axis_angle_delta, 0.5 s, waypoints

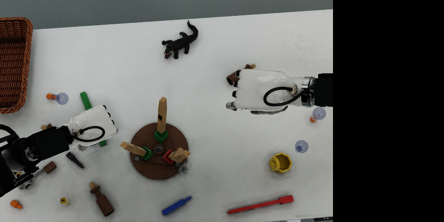R 391 -184 180, -25 16 -95, 20 97 12, 30, tips -66 117 167, -74 171 184, -68 118 134, -87 121 123, -107 124 112. L 409 149 11, -4 -4 -100, 43 -90 2, 15, tips 29 117 189, 31 170 199, 38 127 148, 59 132 142, 80 135 135. Camera 102 10 931, 37 -3 -93, -9 -100 0

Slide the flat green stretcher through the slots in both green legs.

right position: 0.0 0.0 0.0; gripper: 3.6; thumb: 0.0 0.1 0.0; index: 0.0 -0.1 0.0
left position: 0.0 0.0 1.5; rotation: -0.38 0.47 0.79 0.2; gripper: 0.0; thumb: 0.0 -0.1 0.0; index: 0.0 0.0 0.0
